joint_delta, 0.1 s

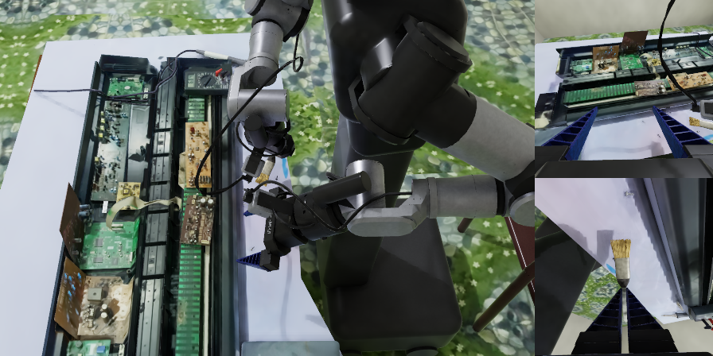R joints -40 -19 72 -98 -38 104 -67, 157 -95 77, -12 -23 -97, 86 -51 1, 9. L joints 50 18 -13 -142 11 29 93, 236 210 206, 79 -14 -60, -16 -99 2, 103. Camera 219 749 1183, -3 -57 -82, -100 6 0

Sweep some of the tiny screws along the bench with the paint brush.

R544446521416493493614491
